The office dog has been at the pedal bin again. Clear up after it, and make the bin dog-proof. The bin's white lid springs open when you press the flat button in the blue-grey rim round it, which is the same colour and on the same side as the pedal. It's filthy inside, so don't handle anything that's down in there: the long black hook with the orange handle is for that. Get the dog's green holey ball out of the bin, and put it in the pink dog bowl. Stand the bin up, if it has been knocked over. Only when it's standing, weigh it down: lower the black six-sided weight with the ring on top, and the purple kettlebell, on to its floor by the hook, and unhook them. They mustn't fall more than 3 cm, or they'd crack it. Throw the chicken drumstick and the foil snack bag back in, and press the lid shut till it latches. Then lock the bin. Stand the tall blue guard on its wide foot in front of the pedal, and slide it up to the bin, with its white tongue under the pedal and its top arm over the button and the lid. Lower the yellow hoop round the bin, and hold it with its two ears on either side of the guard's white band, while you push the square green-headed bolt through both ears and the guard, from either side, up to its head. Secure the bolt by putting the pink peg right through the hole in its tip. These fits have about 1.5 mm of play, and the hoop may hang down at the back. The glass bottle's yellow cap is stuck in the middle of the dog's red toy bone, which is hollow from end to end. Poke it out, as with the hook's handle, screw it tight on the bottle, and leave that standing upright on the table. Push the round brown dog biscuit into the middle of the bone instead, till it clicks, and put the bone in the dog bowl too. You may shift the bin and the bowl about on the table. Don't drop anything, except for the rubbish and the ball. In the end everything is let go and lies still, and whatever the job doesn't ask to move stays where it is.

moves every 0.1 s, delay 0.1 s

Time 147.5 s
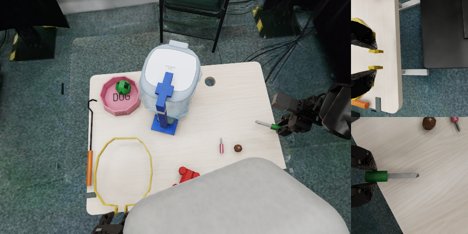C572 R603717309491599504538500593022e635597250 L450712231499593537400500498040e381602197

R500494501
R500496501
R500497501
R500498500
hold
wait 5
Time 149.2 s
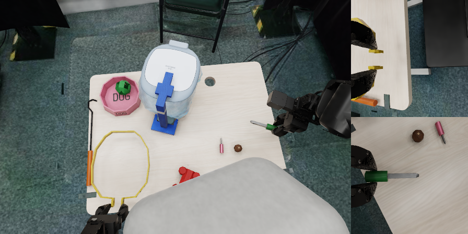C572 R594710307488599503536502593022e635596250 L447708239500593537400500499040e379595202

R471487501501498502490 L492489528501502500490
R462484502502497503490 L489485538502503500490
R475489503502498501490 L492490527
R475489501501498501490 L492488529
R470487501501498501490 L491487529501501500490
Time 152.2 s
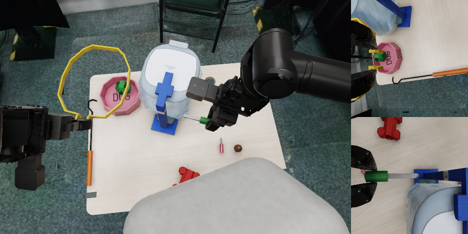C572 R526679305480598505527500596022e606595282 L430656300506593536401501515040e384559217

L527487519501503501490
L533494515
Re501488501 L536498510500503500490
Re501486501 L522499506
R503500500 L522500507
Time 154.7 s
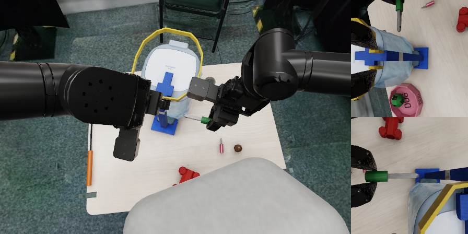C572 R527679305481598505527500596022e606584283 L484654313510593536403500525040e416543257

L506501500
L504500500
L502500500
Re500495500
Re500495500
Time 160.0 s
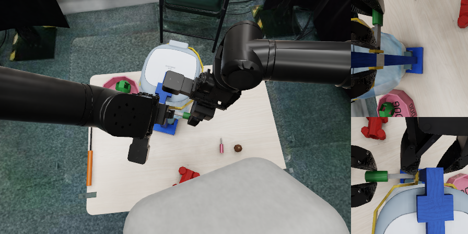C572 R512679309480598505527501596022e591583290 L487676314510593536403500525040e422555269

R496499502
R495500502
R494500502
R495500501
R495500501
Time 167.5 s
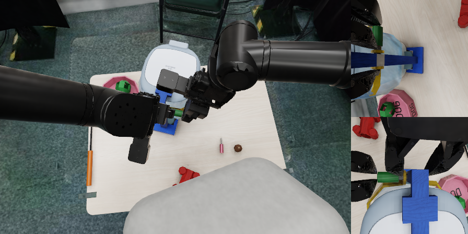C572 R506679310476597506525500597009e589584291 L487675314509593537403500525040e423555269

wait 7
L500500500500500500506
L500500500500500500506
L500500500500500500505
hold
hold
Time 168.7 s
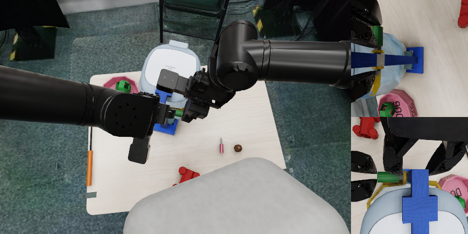C572 R506679310476597506525500597009e589584291 L487675314509593537403500525044e423555269

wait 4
L500495501
L499490502
L499490504
R497500501 L500494504501499500473
R494500501 L500498502500499500473
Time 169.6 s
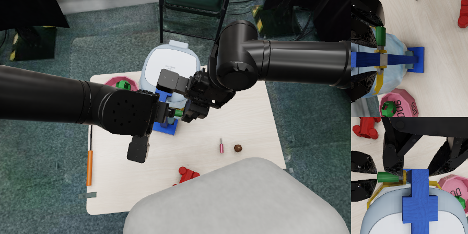C572 R506679310476597506525500597009e589584291 L487673314509593536403500526045e422553268

R493500501 L500499501500500499479
R493500502 L500499501500500500492
R494500502 L500499501500500500493
R494500502 L500499500500500500493
R494499502
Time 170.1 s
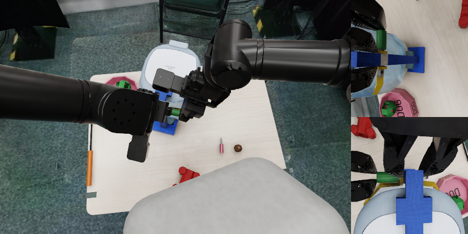C572 R504679311477597506525500597009e586584291 L487673314509593536403500525026e422553268

R494499501
R495499501e497505501
R496499500e499505500
R496499500
R497499501
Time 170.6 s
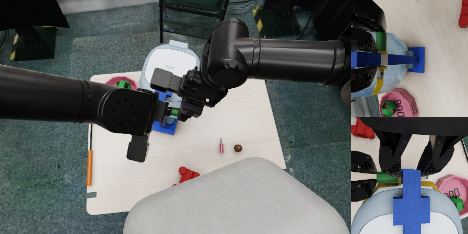C572 R503679311477597506525500597009e585585292 L487673314509593536403500525026e422553268

R497499501
R497499501
R497498501
R497498501
R497499501
R497499501
R497498501
R497498501
R497499501
R497499501
R511499497 L501500501500500500517
R524499493 L501500501500500500517
R533503490500496501500 L498501501500500500514
R534506488500492503500 L496502500500499501506
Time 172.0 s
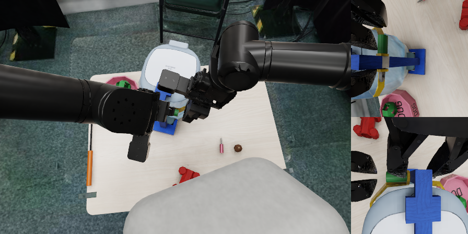C572 R507679310476597506525500597009e590585290 L488672314510593536403501526036e422553268

R521505490499495502500 L495502500
R512507490499491503500 L496503500
R508509490499484506500 L496503500
R514513489499482507500e529509482 L492498489
R514514488499482507500e527509481 L488494478
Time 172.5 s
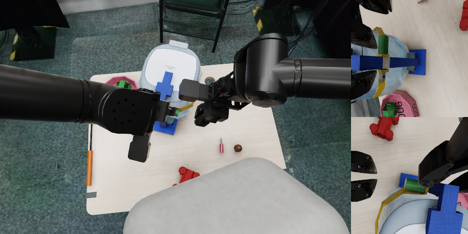C572 R517682307468595501504501600009e605586284 L488672314510592537403501525042e421553267

R512514486498483507500 L484491471499500500500
R513514487498483506500 L482490470499500499500
R514515488499482506500 L478492485497499493500
R516515489500482505500 L475495500495499487500
R517516489501482503500 L470496511495497484500
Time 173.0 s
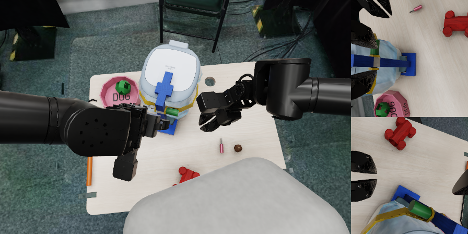C572 R521687303458590489475500597009e615589277 L484667302516592535404507527042e412550259

R516516490502482502500 L469497513495497484500
R516516490504483498500 L470497512495497485500
R516516490506484495500e502506497 L470496513495497485500
R513513489508483494500e501505499 L472496513495498485500
R511512488509484493500 L471496514494498485500
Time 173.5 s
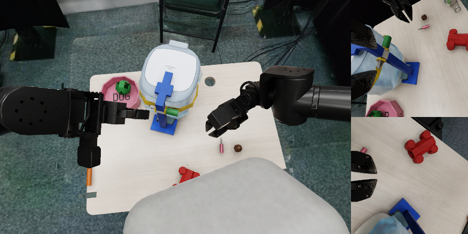C572 R529695299464592483443493582009e617592275 L473662307547584527412541525042e394557243

R511512488509484493506 L472496513494498485500
R511511489509484493506 L471497513495497485500e489519493
R512512490509484492516 L472499511494497485500e492519498
R512512489509484492513 L472499511494498485500
R511512489509484493521 L481503508496499492500
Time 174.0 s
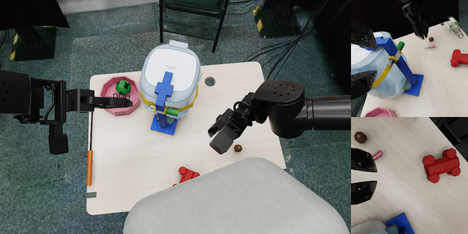C572 R534702295479597492422488562019e616591276 L462657312570568521429567521042e389564239

R512512489509484492515 L488508503
R513512489509484492514 L496506499
R512512489509484492508e498505501 L496505499
R513512490509485492500e498507501 L497506498
R511513487508485493500 L497506498
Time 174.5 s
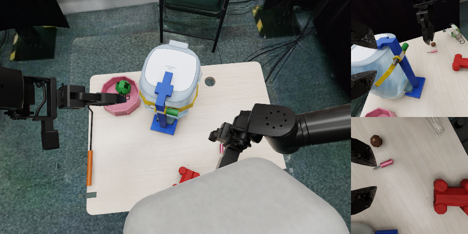C572 R539707293490599506408489538038e614591277 L459657314574564520432571519042e389566240

R511512487508485493500 L497506498
R511510489507488494500 L497506498
R509508491505490495500 L497506498
R506505494502495496500 L497505498
R505504496502496497500 L498503499
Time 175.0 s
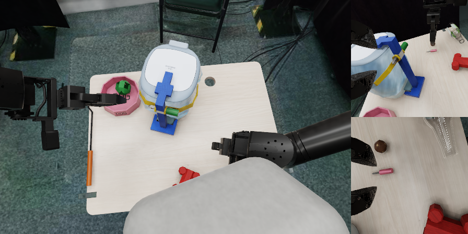C572 R543712289497598519401494515040e611593279 L459657314573565520432571519042e389566240

R505503497503495497500 L499502500
R506505494503494497500
R505504494503494497500
R506504494502495497500
R505504495502495497500
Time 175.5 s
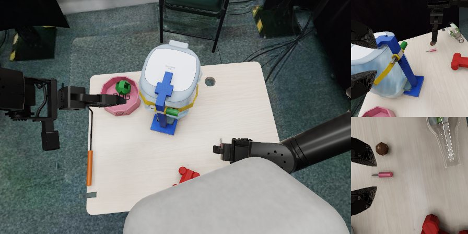C572 R545714288499597524400498505040e609594280 L459658313573565520432571518042e389566240

R504503497502497498500
R503502497
R502500498
hold
hold
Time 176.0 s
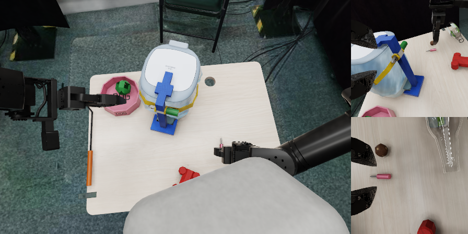C572 R546715287500596526400499502040e608595281 L458658314573565520432571518042e389566240

hold
R501510502
R500521505
R500525506500500500495
R500522505499500500495
R499517504499500500495
R499513504
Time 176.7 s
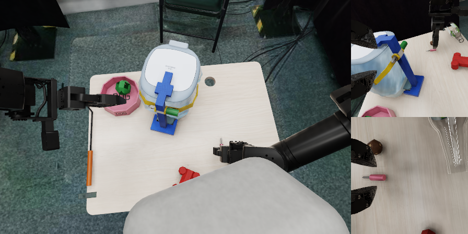C572 R547723289500597526400500502037e605599282 L458658314573565520432571518042e389566240

R499511502
R500510502
R499506501500500500465
R499502500500500500465
R499500500500500500473
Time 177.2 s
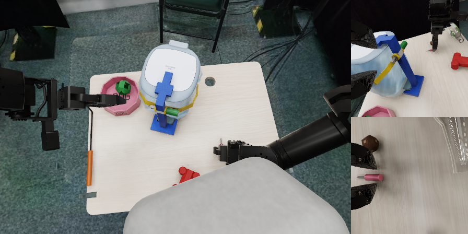C572 R546728290501597526400500502020e603602282 L458658314573565520432571518042e389566240

R499500500500500500488
R499500500500500500488
R500500500500500500488
R492479501501501503490
R483458502501502506490
R467452506502503510490
R457457507503505513490e510495494
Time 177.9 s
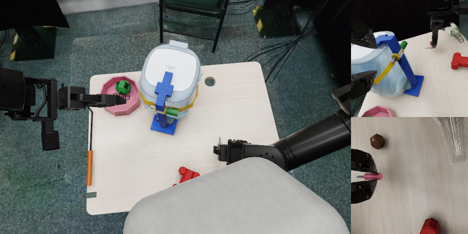C572 R541718290496596526400494503013e606599282 L458658314573565520432571518042e389566240

R451463505503505514490e505505496
R450467503502504514490
R456474502501503511490
R462479502501503510490
R464482501501503509490
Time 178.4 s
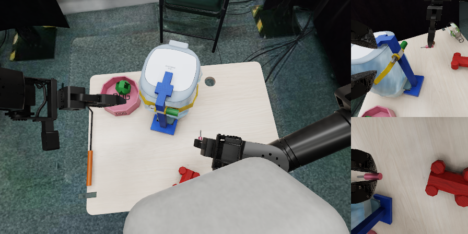C572 R521703292479593530404475510013e606598281 L458658314573565520432571518042e389566240

R475488500501501506490
R475488500501501506490
R471486502501502508490e492513501
R464483501501502510490e490515502
R476489501501502506490
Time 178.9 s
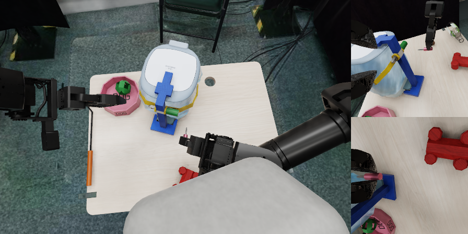C572 R507695292468589533408463513013e602602283 L458658314573565520432571518042e389566240

R475488502501502506490
R470486504501502508490
R465484504502502509490
R476489503501502506490
R475489503501502506490
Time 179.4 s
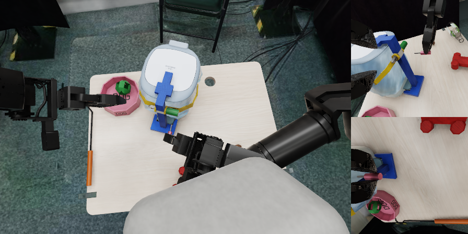C572 R491688293458583536415450516013e595607285 L458658314573565520432571518042e389566240

R471486507501503508490
R467484506502502509490
R477489505501502506490
R482491507501501505490
R484490511501501505490e497508498
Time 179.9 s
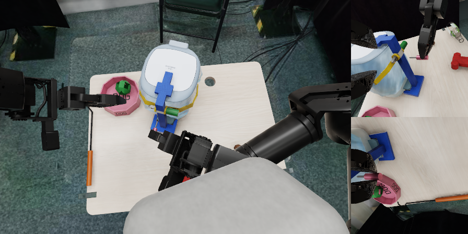C572 R479682295450578539422441518013e589611285 L458658314573565520432571518042e389566240

R486491511501501504490e497507498
R489493509501502503490
R491495506500501502490
R496497506
R500499507
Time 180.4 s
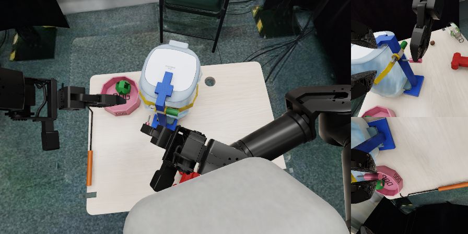C572 R474679299447575541425437519013e587613285 L458658314573565520432571518042e389566240

R502500508
R502499508
R502499508
R502498509
R501499507
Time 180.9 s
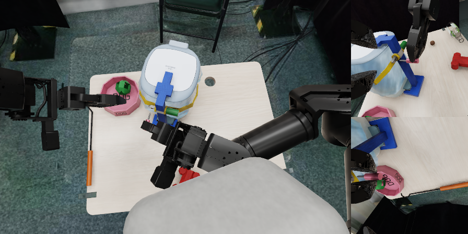C572 R474679301447575540425436519013e588613285 L458658314573565520432571518042e389566240

R500498505
R500499503
R500499502
R500499502
R500499502
R500499502
R500499502
R500499502
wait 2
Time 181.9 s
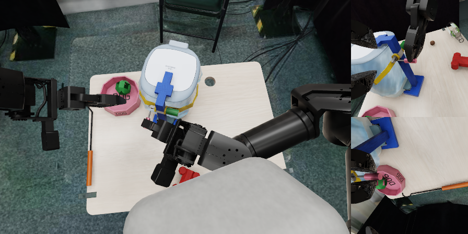C572 R474678303447574540425436519013e589612285 L458658314573565520432571518042e389566240

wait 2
R502500502
R503500504
R502499504
R501499504
R501500504
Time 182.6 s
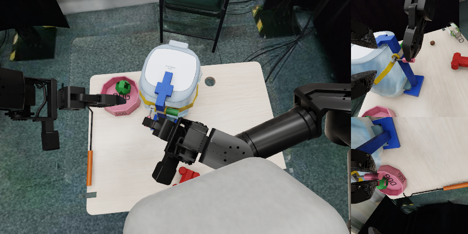C572 R475678304447574540425436519013e590612285 L458658314573565520432571518042e389566240

R502500505
R502500505
R502500505
R502500505
R501500505
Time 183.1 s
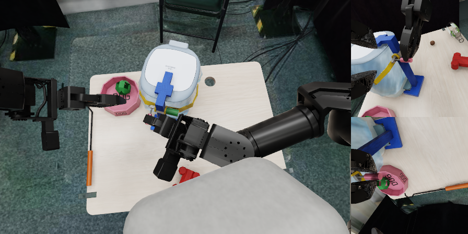C572 R475678306447574540425436519013e591611285 L458658314573565520432571518042e389566240

R501500506
R502499506
R502499506
R502500506
R501500505
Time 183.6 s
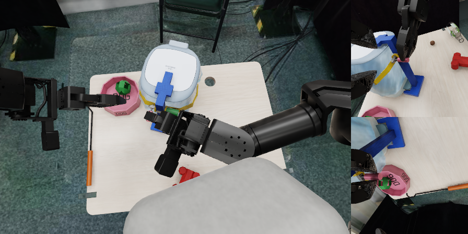C572 R476678309447574540425436519013e592610285 L458658314573565520432571518042e389566240

R501500505
R501500505
R502500505
R501499503
hold
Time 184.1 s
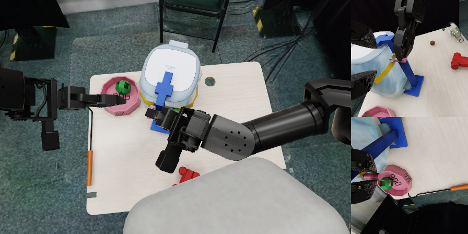C572 R477678311447574540425436519013e593610285 L458658314573565520432571518042e389566240

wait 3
R500500500500500501524
R500500500500500501524
R500501500500500500521
R500501498500500500509
R500501498
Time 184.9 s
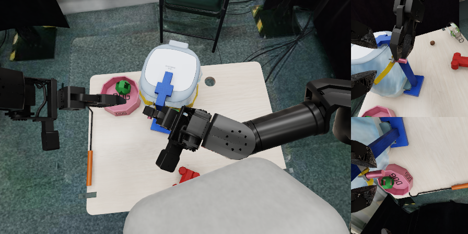C572 R477678312446574541426436519035e593609285 L458658314573565520432571518042e389566240

R500502498
R500502498
R500502498
R504496497
R509490495
R512486496
R512484497
